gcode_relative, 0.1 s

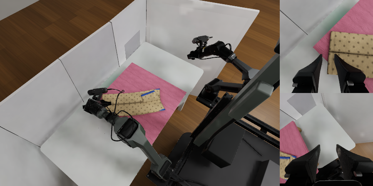R 211 -379 258, 54 -15 -83, -50 -85 -16, 43. L 509 224 149, 31 -33 -89, -70 -71 1, 36. Camera 10 463 1116, 31 -41 -86, -80 -60 0

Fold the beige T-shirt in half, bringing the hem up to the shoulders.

T1 G91 G1 X0.0 Y0.0 Z0.0 A0.0 B0.0 C0.0 S43.6
T2 G91 G1 X5.6 Y-9.4 Z-4.8 A-0.2 B0.0 C-1.4 S35.5
